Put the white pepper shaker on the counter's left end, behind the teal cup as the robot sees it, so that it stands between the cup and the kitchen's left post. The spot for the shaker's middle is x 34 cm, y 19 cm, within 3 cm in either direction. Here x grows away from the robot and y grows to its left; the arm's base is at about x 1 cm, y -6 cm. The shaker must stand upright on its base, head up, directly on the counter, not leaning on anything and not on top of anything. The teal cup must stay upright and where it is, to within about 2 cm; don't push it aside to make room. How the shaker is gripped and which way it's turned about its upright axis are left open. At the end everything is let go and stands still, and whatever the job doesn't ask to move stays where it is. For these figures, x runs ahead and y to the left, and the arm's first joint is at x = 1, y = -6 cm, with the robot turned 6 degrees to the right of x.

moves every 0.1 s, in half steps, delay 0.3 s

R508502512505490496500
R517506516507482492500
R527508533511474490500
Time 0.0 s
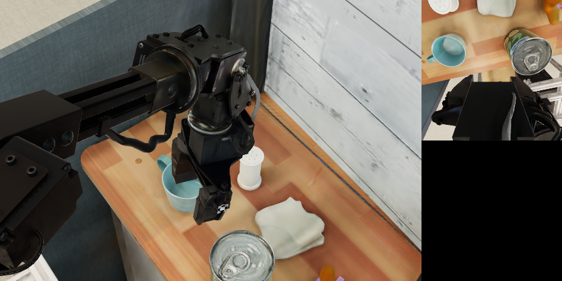C551 R497630336489599487460507592050

R533510546512470488500
R539516552509468487500
R541520551510468488500
R539526548510470488500
R532528538506476490500
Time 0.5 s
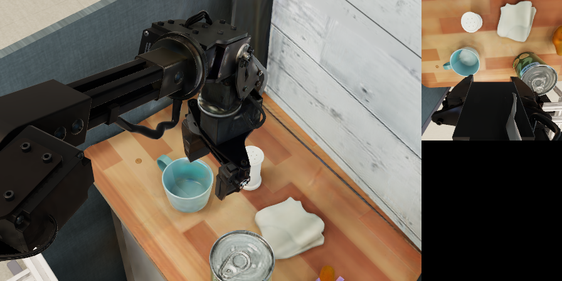C551 R502629343497600498447500585050

R527526527503482492500
R520526519503482492500
R518526514504484494500
R515526508502486495500
R513524505502490495500
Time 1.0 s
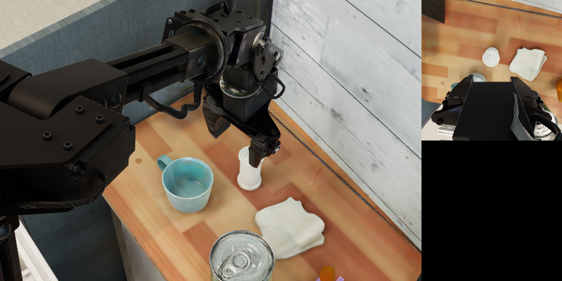C551 R510633355506599510428497570050

R511522504500492496500
R508518498
R506520495499492498500
R506522495503486496500
R506524495502486495500
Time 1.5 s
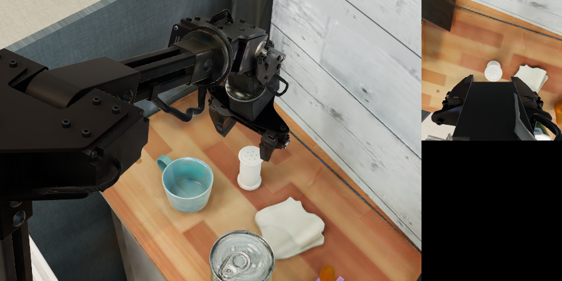C551 R512636360510598516420498560050

R502522490499494498500
R501518488
R501514488
R501514488
R501514488
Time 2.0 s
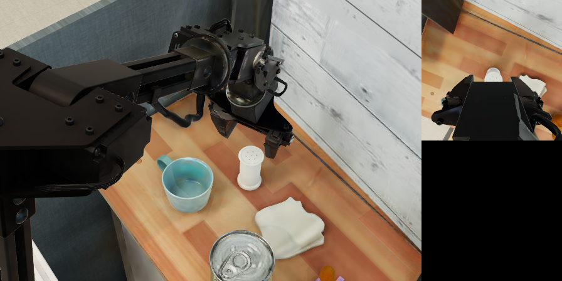C551 R514638361513597522414500552050

R502512490
R501510493
R501506493
R502504495
R503502496
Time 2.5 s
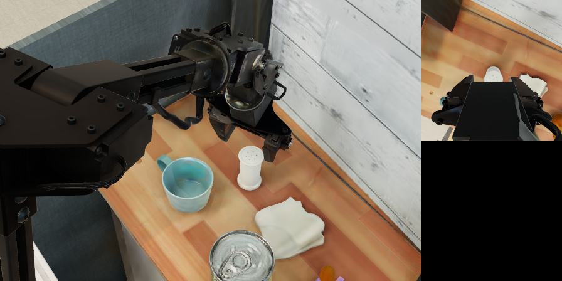C551 R513639361513597521414500552050

hold
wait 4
R502514499
R502526499
R501522497
R499520498
